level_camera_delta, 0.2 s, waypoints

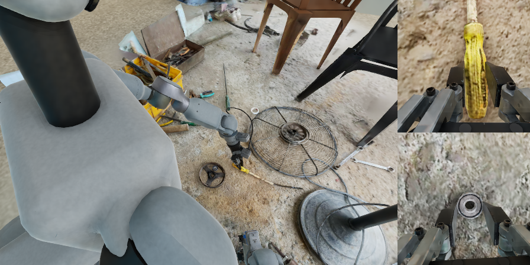R 195 982 71, -1 98 20, 99 -1 12, 32. L 238 982 468, 33 87 -36, -52 -15 -84, 22. Camera 996, 0 81 59, 100 0 0

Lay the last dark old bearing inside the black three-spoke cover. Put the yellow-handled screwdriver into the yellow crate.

R500500500500500500468 L500500500500500500478
